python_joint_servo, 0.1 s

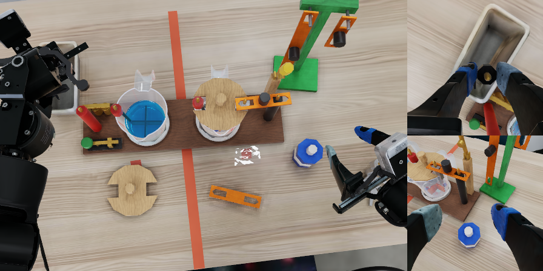R joints -43 41 21 104 36 27 -1, 246 -250 192, 84 37 -40, 40 -92 0, 48. L joints -52 -18 39 42 -45 35 50, 463 213 133, 46 20 -86, 41 -91 1, 19. Camera 132 -15 817, 24 -4 -97, -15 -99 0
right.servo_j([-0.749, 0.719, 0.364, 1.813, 0.631, 0.477, -0.014])
right.gripper.move(0.048)
left.servo_j([-0.911, -0.307, 0.676, 0.733, -0.787, 0.619, 0.881])
left.gripper.move(0.019)

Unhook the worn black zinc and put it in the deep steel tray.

right.gripper.move(0.050)
left.servo_j([-0.904, -0.287, 0.668, 0.687, -0.790, 0.600, 0.828])
left.gripper.move(0.000)
